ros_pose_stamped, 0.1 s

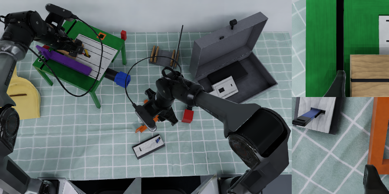R 246 -65 63, -7 8 -99, 79 62 0, 31. L 455 232 179, 36 -18 -91, -45 -89 0, 82. Camera 0 2 847, 37 -3 -93, -1 -100 3
right_pose: {position: {x: 0.2464, y: -0.0652, z: 0.0629}, orientation: {x: -0.436, y: -0.898, z: -0.023, w: 0.048}}
right_gripper: {position: 0.0312}
left_pose: {position: {x: 0.4554, y: 0.2322, z: 0.1793}, orientation: {x: 0.952, y: -0.227, z: 0.201, w: 0.049}}
left_gripper: {position: 0.0819}

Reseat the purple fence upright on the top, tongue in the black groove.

right_pose: {position: {x: 0.2465, y: -0.0652, z: 0.0630}, orientation: {x: -0.436, y: -0.898, z: -0.023, w: 0.048}}
right_gripper: {position: 0.0314}
left_pose: {position: {x: 0.4557, y: 0.2339, z: 0.2082}, orientation: {x: 0.951, y: -0.227, z: 0.203, w: 0.048}}
left_gripper: {position: 0.0821}
